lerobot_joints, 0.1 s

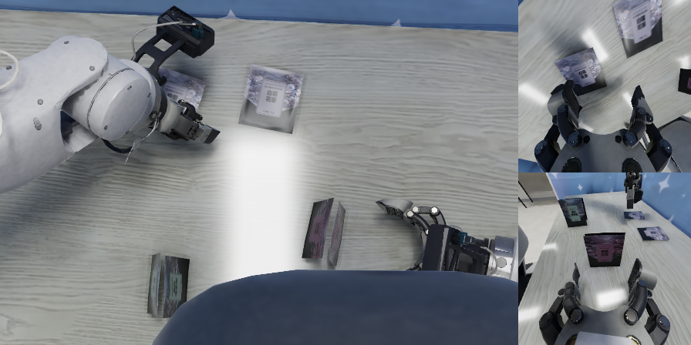R joints -4 -56 -77 -87 -25 5 -67, 267 -111 64, 18 96 -22, 98 -18 0, 92. L joints 24 -49 -3 -87 8 12 -51, 423 145 56, 13 -28 -95, -52 -84 17, 93. Camera 184 30 1030, 17 1 -99, 5 -100 0
{"right_j1.pos": -4.1, "right_j2.pos": -56.2, "right_j3.pos": -76.8, "right_j4.pos": -87.2, "right_j5.pos": -25.2, "right_j6.pos": 4.5, "right_j7.pos": -66.6, "right_grip.pos": 76, "left_j1.pos": 23.6, "left_j2.pos": -48.9, "left_j3.pos": -2.9, "left_j4.pos": -87.4, "left_j5.pos": 8.1, "left_j6.pos": 11.5, "left_j7.pos": -50.9, "left_grip.pos": 77}

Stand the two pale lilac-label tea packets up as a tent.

{"right_j1.pos": -4.1, "right_j2.pos": -56.1, "right_j3.pos": -76.7, "right_j4.pos": -87.2, "right_j5.pos": -25.4, "right_j6.pos": 4.5, "right_j7.pos": -66.6, "right_grip.pos": 77, "left_j1.pos": 21.3, "left_j2.pos": -56.5, "left_j3.pos": -3.7, "left_j4.pos": -77.9, "left_j5.pos": 8.4, "left_j6.pos": 19.5, "left_j7.pos": -60.5, "left_grip.pos": 77}
